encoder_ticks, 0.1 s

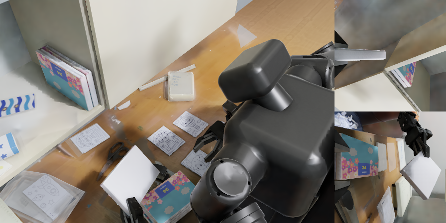R joints 20 -70 35 -142 -25 1 15, 182 -23 141, 19 94 -29, 98 -20 0, 45. L joints 72 22 28 -134 87 0 -57, 202 295 237, 80 -48 35, -55 -36 75, 18. Camera -114 528 986, 43 -54 -72, -78 -63 0
2271,1257,2442,428,1758,2062,2215,45,2872,2293,2363,526,3035,2047,1394,18

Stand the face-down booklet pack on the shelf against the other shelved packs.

2271,1257,2442,428,1758,2062,2215,46,2864,2247,2383,490,3016,2002,1377,0
